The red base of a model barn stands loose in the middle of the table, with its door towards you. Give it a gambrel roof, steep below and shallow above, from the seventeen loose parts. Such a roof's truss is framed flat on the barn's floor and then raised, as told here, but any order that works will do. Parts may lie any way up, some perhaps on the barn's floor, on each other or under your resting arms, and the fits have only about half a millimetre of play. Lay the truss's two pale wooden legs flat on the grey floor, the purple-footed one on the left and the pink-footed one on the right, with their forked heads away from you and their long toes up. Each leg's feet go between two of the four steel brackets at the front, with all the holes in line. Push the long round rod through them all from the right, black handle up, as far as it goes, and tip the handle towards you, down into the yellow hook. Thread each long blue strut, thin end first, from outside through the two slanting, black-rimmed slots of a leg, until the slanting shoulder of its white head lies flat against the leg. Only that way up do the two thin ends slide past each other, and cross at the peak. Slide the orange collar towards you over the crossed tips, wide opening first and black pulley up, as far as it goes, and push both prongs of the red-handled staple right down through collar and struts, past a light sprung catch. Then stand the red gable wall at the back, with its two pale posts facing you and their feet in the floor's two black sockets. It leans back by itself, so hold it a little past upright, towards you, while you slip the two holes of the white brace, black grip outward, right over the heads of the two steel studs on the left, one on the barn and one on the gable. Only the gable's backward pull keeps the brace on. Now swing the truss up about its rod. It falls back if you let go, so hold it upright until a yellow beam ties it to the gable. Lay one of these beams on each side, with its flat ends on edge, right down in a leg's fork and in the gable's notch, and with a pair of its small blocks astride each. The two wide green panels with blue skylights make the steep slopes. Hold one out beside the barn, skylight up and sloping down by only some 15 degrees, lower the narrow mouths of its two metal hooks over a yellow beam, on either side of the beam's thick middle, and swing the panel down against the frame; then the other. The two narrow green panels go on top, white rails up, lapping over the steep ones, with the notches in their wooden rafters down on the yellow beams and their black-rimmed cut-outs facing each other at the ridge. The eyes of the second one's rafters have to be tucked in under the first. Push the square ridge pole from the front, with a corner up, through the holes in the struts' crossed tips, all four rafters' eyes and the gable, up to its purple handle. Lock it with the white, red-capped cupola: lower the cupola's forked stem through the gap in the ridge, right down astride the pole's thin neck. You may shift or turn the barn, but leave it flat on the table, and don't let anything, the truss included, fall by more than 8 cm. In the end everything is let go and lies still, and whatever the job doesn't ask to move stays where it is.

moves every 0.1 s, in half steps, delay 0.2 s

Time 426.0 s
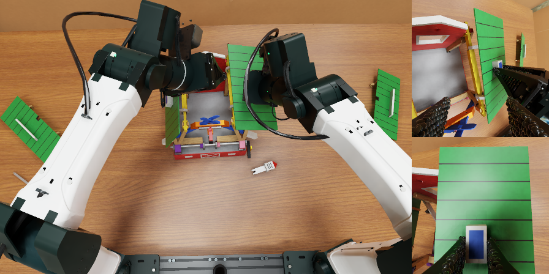C569 R526643337474577558596526509020 L502631332559573535580442486059

R496506499
R496506499
R496506499
R496506499
R496506499
R496506499496502499490
R500504500
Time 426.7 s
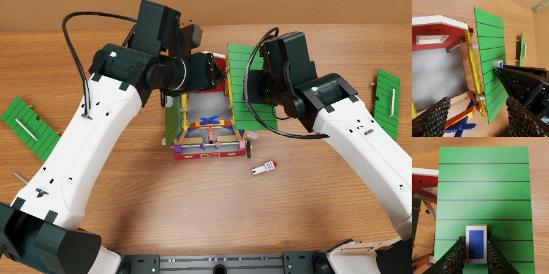C569 R526644337474577558596526509020 L502631332559573535580442486059

R504504501
R504502501
R504502501
hold
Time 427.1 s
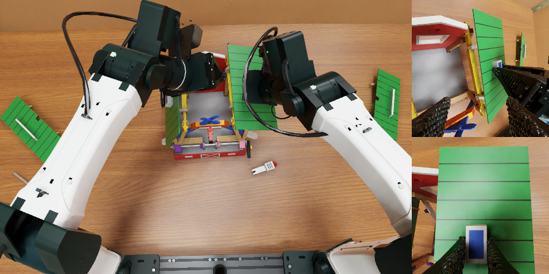C569 R526644337474578557596526509020 L502631332559573535580442486059

hold
hold
R502502501498502499490
R502504501
hold
R500502500498500499490
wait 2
R500502500498500499490
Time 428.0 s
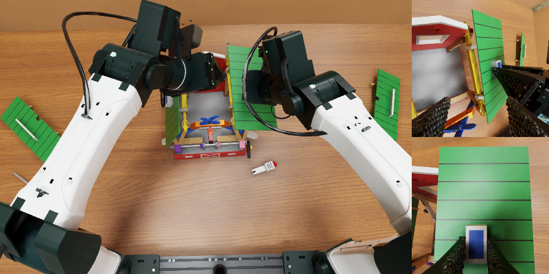C569 R526645337474579556596526508020 L502631332559573535580442486059

hold
R500502500496500501490
hold
R500502500
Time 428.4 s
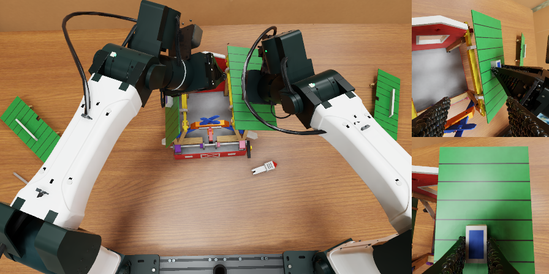C569 R526645337475580555596525508020 L502631332559573535580442486059

R500504500496498501490
R500504500
R499504502
R500504500496500501490
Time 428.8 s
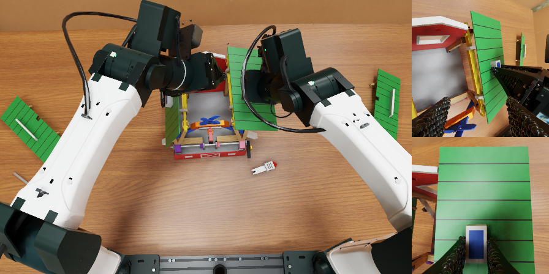C569 R526645337475581554597525507020 L502631332559573535580442486059

hold
R500504500495498502490
R500504500495498502490
R501504503493498502490
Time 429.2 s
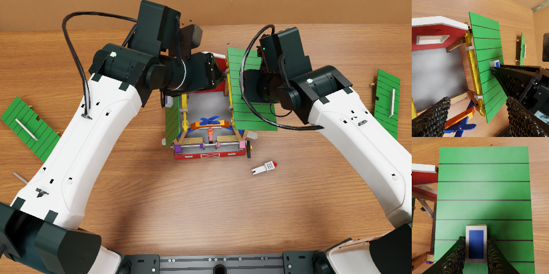C569 R526646337476581553597525507020 L502631332559573535580442486059

R501506503493498502490
R501506503
R502504501
hold
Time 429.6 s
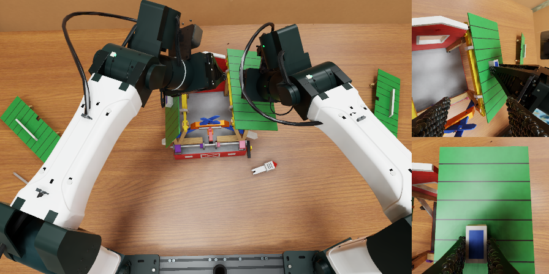C569 R526646337475583550597525506020 L502631332559573535580442486059

hold
hold
R501504498
R499506497497500503490
R497508497496498511490
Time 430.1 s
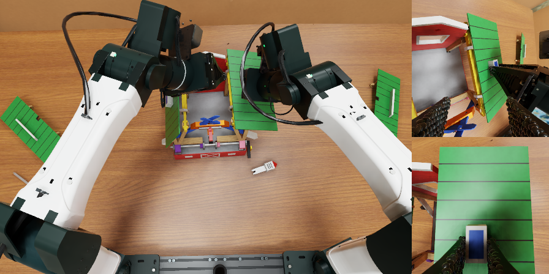C569 R526647337475583550596526506020 L502631332559573535580442486059

R496510494496498518490
R496516492496498524490
R496520486493498527490
R499518485494498530490
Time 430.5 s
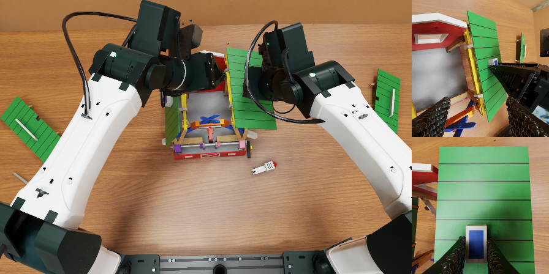C569 R526647338469581550594532507020 L502631332559573535580442486059

R498518482493498532490
R498518480491500531490
R498518480491500531490
R498518480491500531490
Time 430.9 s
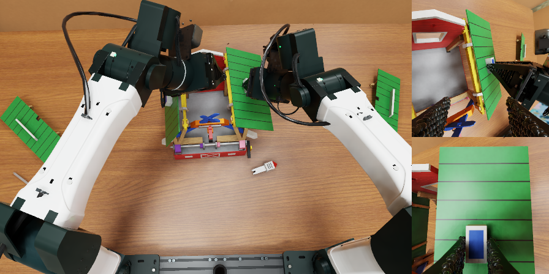C569 R526649339456576549588546508020 L502631332559573535580442486059

R498518480491500531490
R497518478491500531490
R497518478489502530490
R497518478490502528490
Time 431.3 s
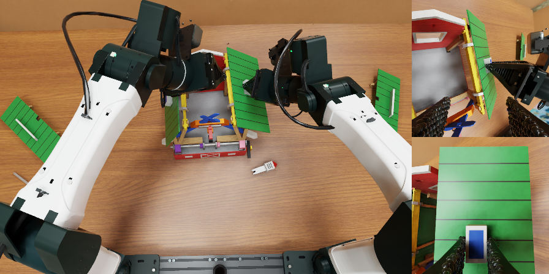C569 R525651339444568548580560508020 L502631332559573535580442486059

R497518478490500528490
R497518478489500530490
R497518478489500530490
R495520477489500532490
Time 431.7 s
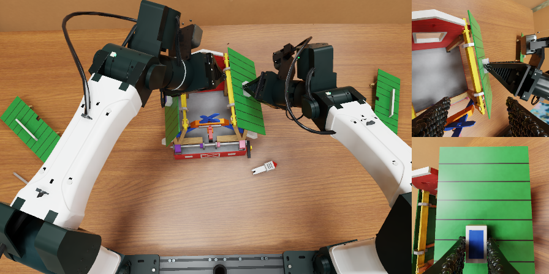C569 R525653339434559547569572506020 L502631332559573535580442486059

R493520478487498531490
R493520478487498531490
R491522478487496531490
R494524481490498528490
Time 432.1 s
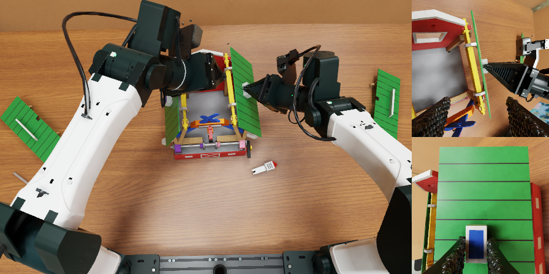C569 R525653339428550548559580506020 L502631332559573535580442486059

R495524485494498523490
R497520484492498516490
R499518485490498509490
R501516485492498504490
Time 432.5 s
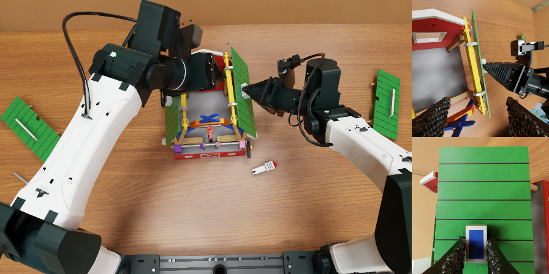C569 R524655339422540548549587506020 L502631332559573535580442486059

R501516485494498504490
R501516485495498502490
R501516485495498502490
R500514487
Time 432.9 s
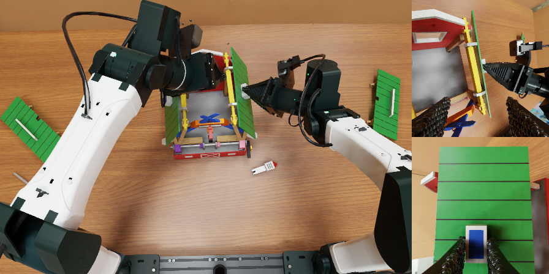C569 R524655338422540547548588505020 L502631332559573535580442486059

R499508491
R499506496
R498506495
R498506495
